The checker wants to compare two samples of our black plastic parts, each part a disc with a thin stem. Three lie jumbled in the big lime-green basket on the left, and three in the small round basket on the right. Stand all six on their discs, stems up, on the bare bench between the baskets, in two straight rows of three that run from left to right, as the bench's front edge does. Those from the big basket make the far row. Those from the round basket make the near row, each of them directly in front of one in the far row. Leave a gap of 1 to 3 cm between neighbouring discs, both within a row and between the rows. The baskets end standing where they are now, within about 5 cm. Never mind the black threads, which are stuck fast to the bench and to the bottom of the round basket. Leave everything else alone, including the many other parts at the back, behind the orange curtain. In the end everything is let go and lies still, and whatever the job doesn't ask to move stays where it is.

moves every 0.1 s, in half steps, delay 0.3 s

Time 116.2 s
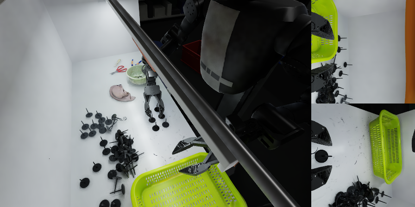C548 R501654369513557419401500484044e540600491 L515622300407527473472500596056e655599350

R508500531486508496500
R504502533492506497500
R498504532496506499500
R496498530
R498500532498504500500
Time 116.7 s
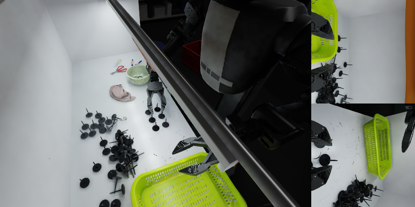C548 R504653376509545411400500490044e549596498 L515622300407527473472500596056e655599350

R496498532496504499500
R498500532496504499500
R498502528
R498500528496502499500
R498498530
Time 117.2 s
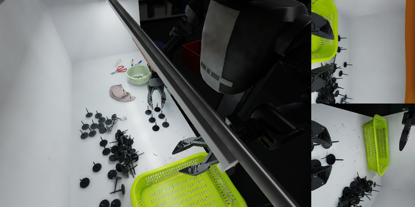C548 R503652383506541409400499493044e553592501 L515622300407527473472500596056e655599350

R498502532498504498500
R498500530496504499500
R498500530496504499500
R498500530
R497498526496504499500
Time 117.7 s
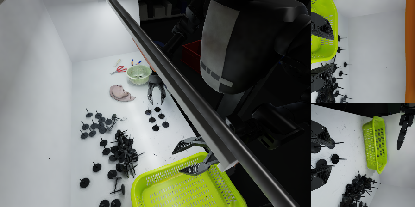C548 R503650391504538407400499495044e556589504 L515622300407527473472500596056e655599350

R498500518
R500504516
R498498518
R497500520498502500500
R498500518
